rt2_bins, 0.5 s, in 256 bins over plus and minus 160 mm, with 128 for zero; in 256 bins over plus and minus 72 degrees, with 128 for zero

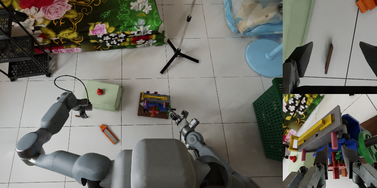R 381 -142 239, 75 43 -51, -9 -69 -71, 23. L 376 441 154, -2 -14 -99, -99 -11 4, 72. Camera 59 51 1515, 32 0 -95, 0 -100 0

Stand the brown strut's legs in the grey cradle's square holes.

0 128 128 128 128 128 128 192 126 173 86 140 125 108 76
